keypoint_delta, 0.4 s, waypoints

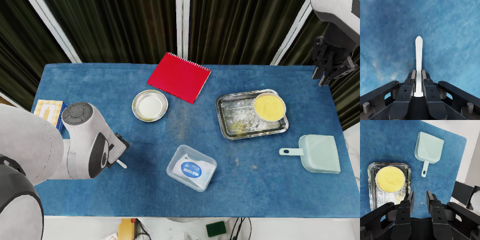R 368 517 345, 6 96 -27, 20 -28 -94, 22. L -247 818 214, -3 100 -4, -60 -5 -80, 8. Camera 842, 0 92 39, 100 0 0

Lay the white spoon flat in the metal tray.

R500500500501499495499502504 L500419498505499506495499493
